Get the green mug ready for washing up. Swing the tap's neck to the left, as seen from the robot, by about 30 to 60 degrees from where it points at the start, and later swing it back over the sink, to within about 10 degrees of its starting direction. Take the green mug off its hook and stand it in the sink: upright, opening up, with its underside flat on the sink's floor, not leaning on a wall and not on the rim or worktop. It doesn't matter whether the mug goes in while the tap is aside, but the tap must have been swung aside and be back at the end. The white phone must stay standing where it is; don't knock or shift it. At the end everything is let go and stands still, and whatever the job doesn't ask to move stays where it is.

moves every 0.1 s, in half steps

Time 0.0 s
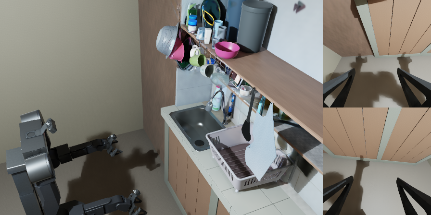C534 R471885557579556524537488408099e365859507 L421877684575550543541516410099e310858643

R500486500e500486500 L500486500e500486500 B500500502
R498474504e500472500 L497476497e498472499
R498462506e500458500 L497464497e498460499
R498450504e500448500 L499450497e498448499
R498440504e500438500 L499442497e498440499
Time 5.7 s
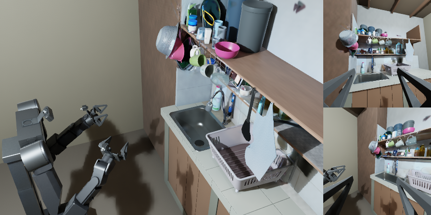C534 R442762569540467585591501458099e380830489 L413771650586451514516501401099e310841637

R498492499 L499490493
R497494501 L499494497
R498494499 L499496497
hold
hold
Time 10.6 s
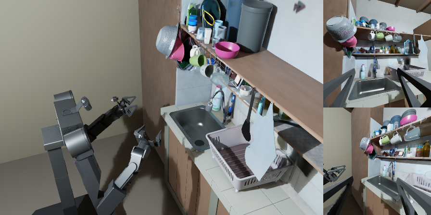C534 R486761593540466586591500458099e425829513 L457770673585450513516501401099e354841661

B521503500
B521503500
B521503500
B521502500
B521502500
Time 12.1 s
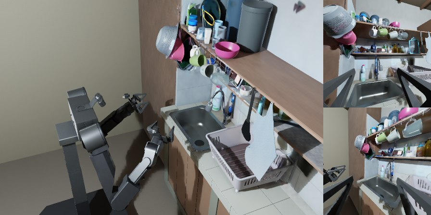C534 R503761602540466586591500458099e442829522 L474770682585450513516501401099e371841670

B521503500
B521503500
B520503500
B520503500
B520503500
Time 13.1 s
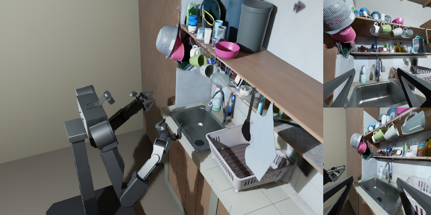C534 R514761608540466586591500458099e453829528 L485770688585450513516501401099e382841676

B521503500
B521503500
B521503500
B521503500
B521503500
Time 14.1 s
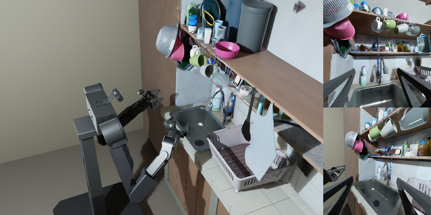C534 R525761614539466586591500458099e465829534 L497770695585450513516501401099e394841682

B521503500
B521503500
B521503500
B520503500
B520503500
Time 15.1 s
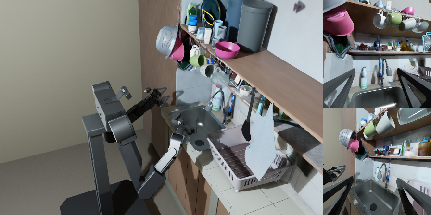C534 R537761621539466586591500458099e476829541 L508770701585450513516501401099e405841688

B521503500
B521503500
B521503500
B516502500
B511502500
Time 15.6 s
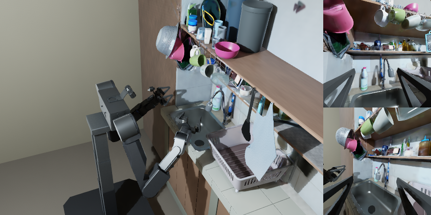C534 R542761624539466586591500458099e481829543 L513770704585450513516501401099e410841691

B506501500
hold
hold
hold
L500494500499502497500e504498502
L502482496495504491500e512498503
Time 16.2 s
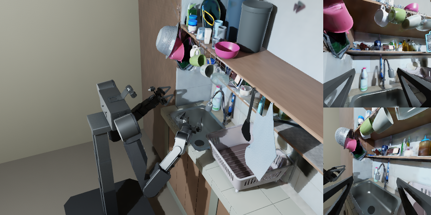C534 R543761624539466586591500458099e482829544 L514770704585449513515500401099e412840692

L501462492487510484500e523496508
L504442486482516475500e539494515
L503430484479520469500e549492519
L501422483474522465500e557488520
L501420483470526463500e564486523
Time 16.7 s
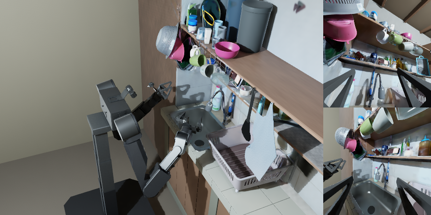C534 R543761624539466586591500458099e482829544 L513754701571430512496478402099e421839696

L503418482468530464500e569482526
L506420485467532466500e576476526
L509422484464534467500e579472528
L515428485462534473500e581466529
L522436479464536478500e581460529
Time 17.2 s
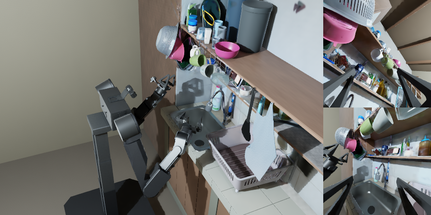C534 R543761624539466586591500458099e482829544 L514735699553418522459453422099e439832702

L528440475464538482500e579456528
L535448469467538490500e578452525
L538454462472536494500e575450524
L541460457475534498500e569448521
L542468453479530504500e564446519
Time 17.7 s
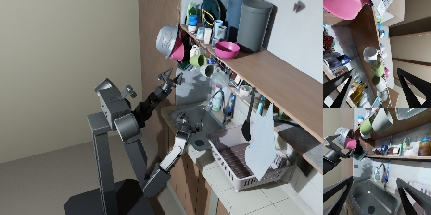C534 R543761624539466586591500458099e482829544 L522725691556422529435437457099e457821708

L542474448483528508500e560448517
L536478446488526508500e552450516
L533482449492522509500e545454513
L529488454495518511500e536458511
L524492460498514510500e529466508
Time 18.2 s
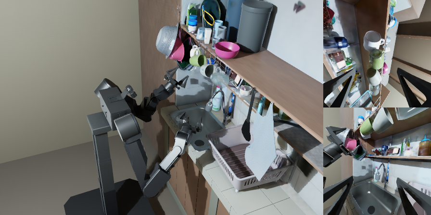C534 R543761624539466586591500458099e482829544 L530721681567430525434428477099e467811712

L517494470499510506500e521474507
L512496481500506504500e514484504
L508498491e506490501
L506500496
L505500498
L505500498
L505500498
L505500498
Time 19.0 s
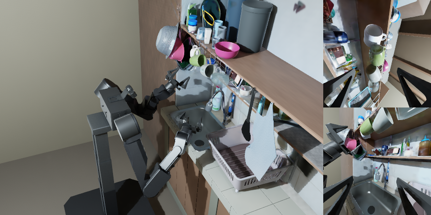C534 R543761624539466586591500458099e482829544 L532721677570432522435426480099e470808712

L503498499
hold
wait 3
L510490502
L520482504498500499500
L541460511496498498500
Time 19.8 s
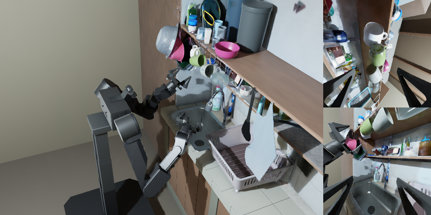C534 R543761624539466586591500458099e482829544 L534720676571433522436426480099e472806712

L556446518494498498500
L563436525495496496500
L564442528
L556456526
L544464525e520452515
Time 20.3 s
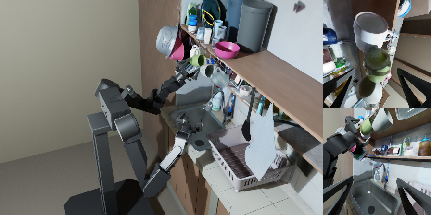C534 R543761624539466586591500458099e482829544 L547706679569432523434427481099e481795710

L531474520e513462516
L520480520
L513496516
L506502516
L501500513
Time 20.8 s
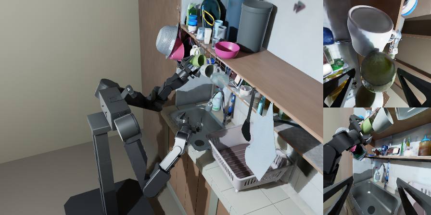C534 R543761624539466586591500458099e482829544 L551702680569432524434427482099e484790711

L500500511
L500500511
L500500509
L499498506500498500460
L500500504500500500460
L499498502500500500469
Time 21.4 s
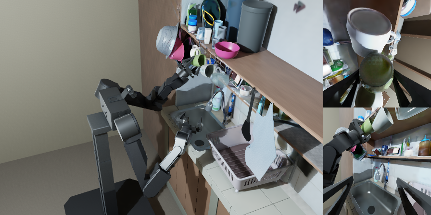C534 R543761624539466586591500458099e482829544 L551702681569431524434427482068e483790712

L501502503499498502488
L501500503499498502487
L499500502500500500487
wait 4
L500492500
L503486499
L504484500
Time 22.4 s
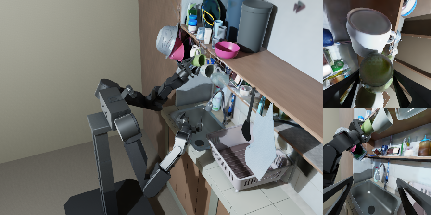C534 R543761624539466586591500458099e482829544 L552702681569432524435427481068e484789712

L505478498
L502480496
L501478494e508474508
L499476493e509470508
L500472491
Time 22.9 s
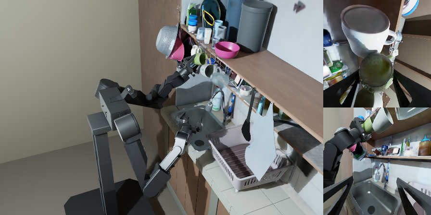C534 R543761624539466586591500458099e482829544 L553700682570433525435426482068e485786713

L500482491
L501490492
L501492492
L501492494
L501492492
L501492494
L494494493
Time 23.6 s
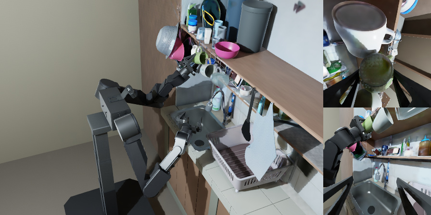C534 R543761624539466586591500458099e482829544 L553698681569432524435427481068e485784713

L488496493
L482496490
L478494486
L474494484e498492510
L476496485e498492510
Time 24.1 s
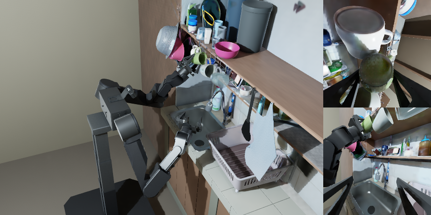C534 R543761624539466586591500458099e482829544 L551698680570433525436426482068e485784714

L474492484
L474492491
L474492491
L474494491
L475494492
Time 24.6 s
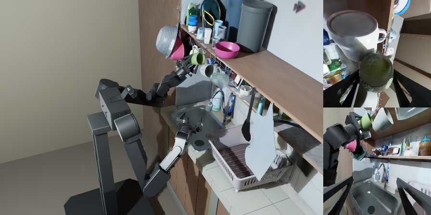C534 R543761624539466586591500458099e482829544 L548698679570433525436426481068e485783714

L476496490
L482498492
L485498494
L491500496
L491500496
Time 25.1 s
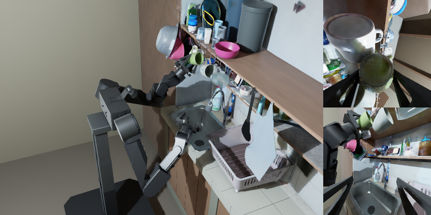C534 R543761624539466586591500458099e482829544 L546697678569432525435426481068e485783714

L491500496
L491500496
L494500498
hold
hold
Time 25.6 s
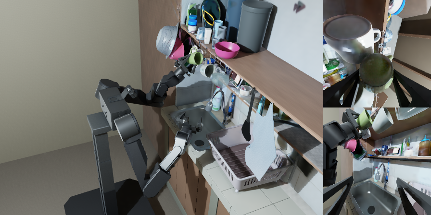C534 R543761624539466586591500458099e482829544 L545697678569432524434427482068e485784714

hold
L485500494
L472500488
R498498506500498500500 L449508476500504500490
R493498510500494500500 L434518467502508501490
R487494520498486499500 L445560465507522503490
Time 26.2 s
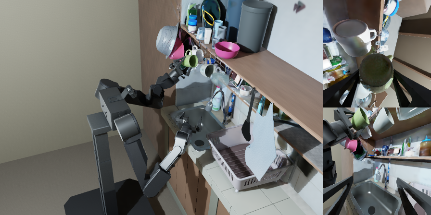C534 R542761625537466586592500461099e483829544 L536701673571433520435426483068e482788715

R480494531497480501500 L465592474510532507490
R477494542497472501500 L487632494513532516490
R471494553497466501500 L491638496513534516490
R474494556496466500500 L486636492513534516490e386588531
R474494554496466500500 L489636491514534517490e386578523
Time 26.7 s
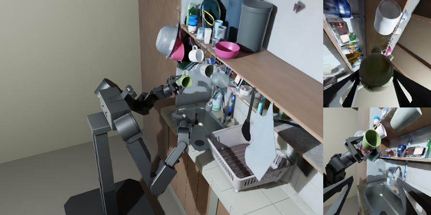C534 R533759636512467594599499487099e492825546 L531733668580442486441420496068e460807725

R479496548495470502500 L489628495509532515490
R483498540495474502500 L495620507511526516490
R487498531497480501500 L506604502511522516490
R491500526497484501500 L510592502507516514490e444522504
R495500517499490502500 L510560502505510509490e465522491
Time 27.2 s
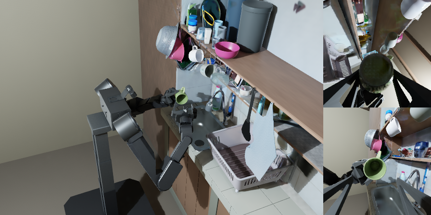C534 R529758645494470595600499506099e501822550 L528757665579452462449414502068e440816730

R497500512499494502500 L508540506501504507490
R499500506 L508512512
R500498504 L508498512
L508498512
L507498509
L507498509
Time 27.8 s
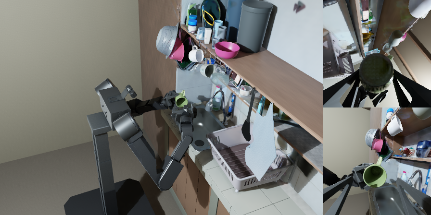C534 R529758646492470595600499508099e502821550 L528761665579454460451413503068e437818729

L507498509
L507498509
L505498504
hold
hold
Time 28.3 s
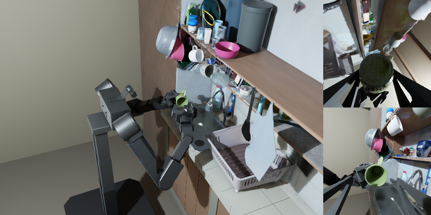C534 R529758646492470595600499508099e502821551 L529761666580454461451413503068e437818729

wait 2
R499500513
R498502525
R497506551
R497510568500498500500
R496508566
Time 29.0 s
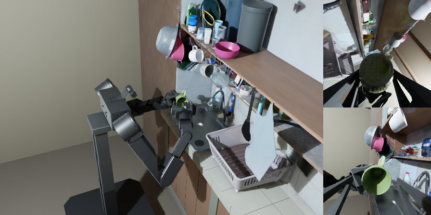C534 R528759656491470595600500509099e503823559 L529761666580454461451413503068e437818729

R499508556
R502506536
R501504527
R503504512
R502502505
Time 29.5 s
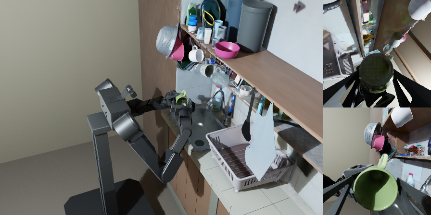C534 R527760663490470595599500510099e504824567 L529761666580454461451413503068e437818729

hold
hold
R503500499498502499460
R503500499498502499460
R500500500500500500472
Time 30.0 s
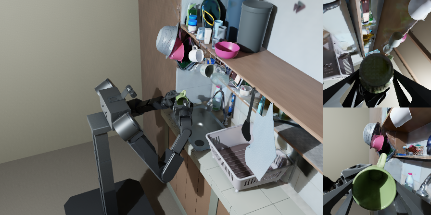C534 R528760663491470595600501509071e504824567 L529761666580454461451413503068e437818729

R498500499500500500486
R498500499498500499487
R498500499500500500487
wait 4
L500498500500500500532
L500498500500500500532
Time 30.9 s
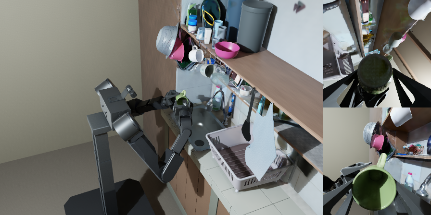C534 R528761664491471595600500509071e504824567 L529761667579453461450413502084e437818729

L500500500500500500525
R501496498 L498504499500500500507
R501496498 L498506499
L501506498
L501504498
L487512505
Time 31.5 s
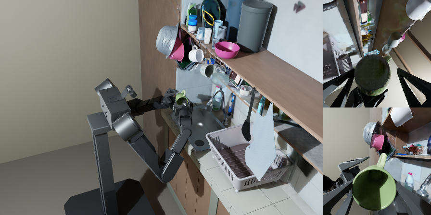C534 R528761664491471595600500509071e504824566 L529760667579452461449414503099e436817729

L475518513
R500498485 L454538526505498504500
R502496470 L439544539510496502500
R509498439494504499490 L469538532526490505500e437488529
R520500415487510499490 L510532522542482509500e485476529
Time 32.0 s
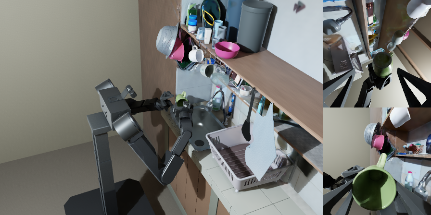C534 R528761657491473596599502510071e504823560 L523771673584462461454412488099e424817734

R529508419471522501490 L536512518550478506500
R534518436459530504490 L543512517560478507500
R528518440454530501490 L547522512563478510500
R530518437449532502490 L550528511562476512500
R532514436449534502490 L552528512562476512500
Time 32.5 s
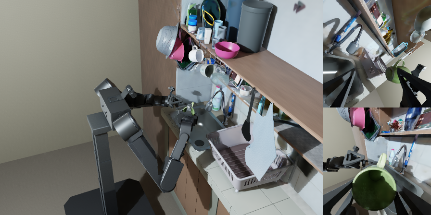C534 R539770641519515597598509480071e505814541 L535777678595489470471430435099e436805741

R532504442455532498490 L552528512562478514500
R524496454465524496490 L555534515562476514500
R520500463469518497490 L557536514562476514500
R515498476477512497490 L555538504559478515500
R513490486487510494490 L555534504559478515500
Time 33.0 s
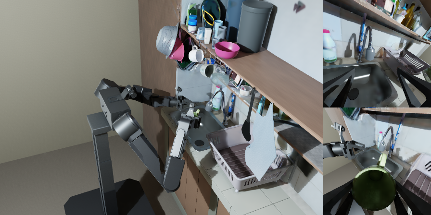C534 R544773631535541584592502461071e509804534 L548784683599511494497473404099e455787743

R507490494495506496490 L546530505549482513500
R502488496e510472482 L541526505540486509500
R502486496e509470480 L527522508527490508500
R502490495 L519516506519492506500
R501488498 L508504506510496502500
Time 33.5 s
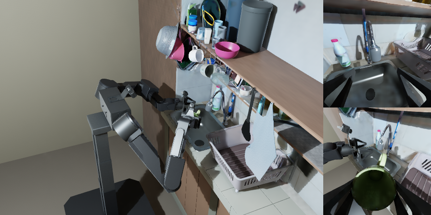C534 R545774631537543583591501459071e510801531 L555788684598517508508499400099e468776739

R502486501 L504504500
R503490499 L501504503
R500492500 L501504503
L501504503
L501504503
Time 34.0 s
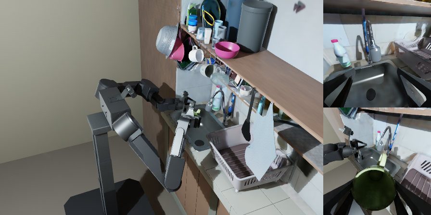C534 R545772631537542583591500459071e510801531 L556789684598517508508500400099e469775738

hold
hold
hold
hold
L515498505500500500479
L532498507500500500479
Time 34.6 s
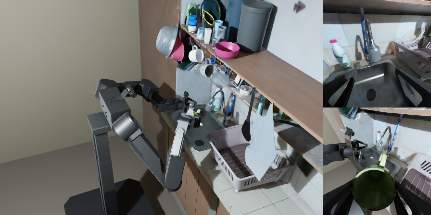C534 R545772631537542583591500459071e510801531 L557789684598517507507501400083e469775738

L565500515498498499488
L591500516
L592502520498494499500
L580506522498494499500
L556506516
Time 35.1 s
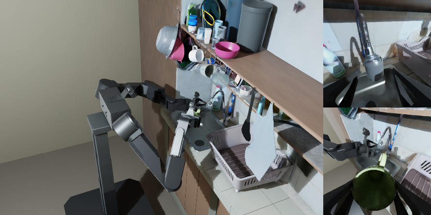C534 R545772631537542583591500459071e510801531 L575791686598517506506501400077e474775733

L539504515
L518498508
L507494503
L503492499
L503492499
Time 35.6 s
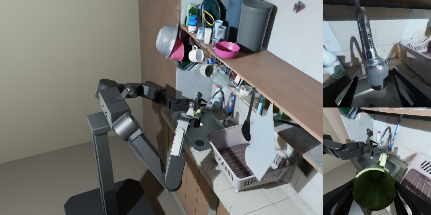C534 R545772631537542583591500459071e510801531 L578792687598517508508501400077e476775731

L503492499496498498465
L501492498498500499465
L500498496500500500478
hold
hold
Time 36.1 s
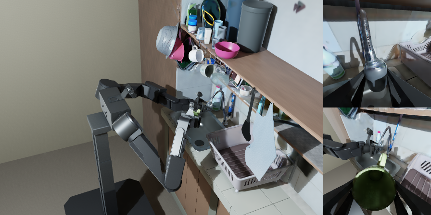C534 R545772631537542583591500459071e510801531 L579792687598517508508500400045e476775731

hold
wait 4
L494498515500508500500
L489498530500516500500
L482500562499526502500
L480498581500530500500
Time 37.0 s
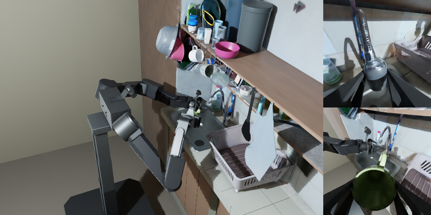C534 R545772631537542583591500459071e511800532 L577792691598517490490500400046e470773738

R509508510497502503490e511490505 L486498598500528500500
R515518520493504506490e520488515 L497500603500526500500
R534544547484512511490 L509500606502524501500
R553568569478520516490 L519500613502520501500
R554582602478516521490 L524500602502510501500
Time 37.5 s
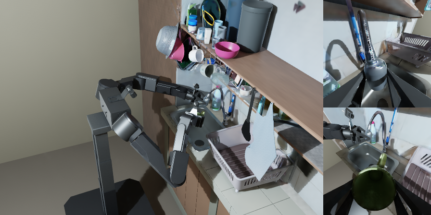C534 R552781640542554573586501450071e518799542 L575791704589517459458500409045e460767747

R556590607475518522490 L526502592502498501500
R563596606474522526490e556482616 L519502563502494501500
R565596607472522525490e553470619 L511502531
R567598597467522521490 L504502506
R562606597470522524490 L503502503
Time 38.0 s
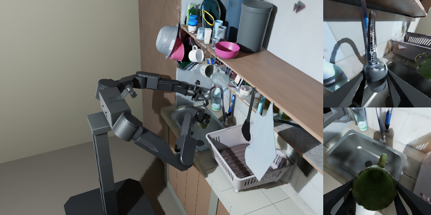C534 R566803664541576550576503435071e529796570 L577791714590517460460501409044e460764747

R553624578472518525490 L503502503
R549638558473514523490e508488593
R537652531473510521490e499496567 L501502503
R530656515473506521490
R518648510483504519490
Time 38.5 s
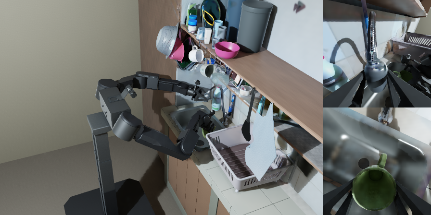C534 R576834676531589532571500430071e530795589 L577791715590517460460501409044e460764747

R508642506486504516490
R497622497491504511490
R487610494492504509490
R482582496495500507490
R481558503498500505490
